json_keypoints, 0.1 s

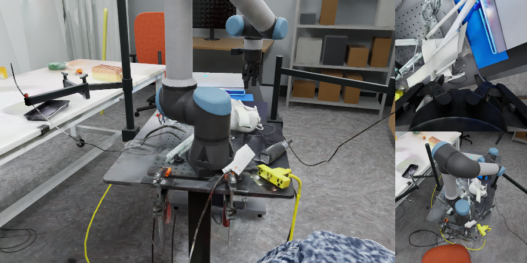R 320 -303 150, -6 4 -100, 67 -74 -7, 85. Camera -928 379 534, 87 -31 -39, -34 -94 0
{"arm": {"points": [328.1, -307.9, 269.5, 285.3, -264.4, 153.6, 355.6, -342.0, 146.0]}}

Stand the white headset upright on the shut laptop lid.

{"arm": {"points": [272.3, -292.2, 256.0, 224.8, -251.3, 141.1, 303.0, -320.7, 131.9]}}
